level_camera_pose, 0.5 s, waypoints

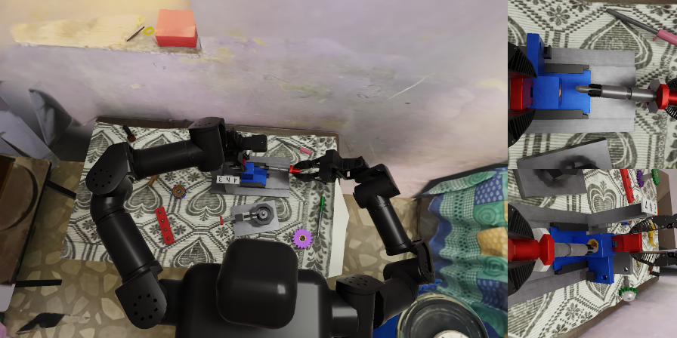R 172 1129 366, -83 54 11, 14 2 99, 22. L -25 1087 382, 26 97 -1, -5 0 -100, 32. Camera 1243, 1 95 32, 100 -1 0
R543782342417554511514502599022 L494772345526597499495500400032

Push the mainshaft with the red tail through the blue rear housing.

R539790343414550504505501600000 L494772345526597499495500400000
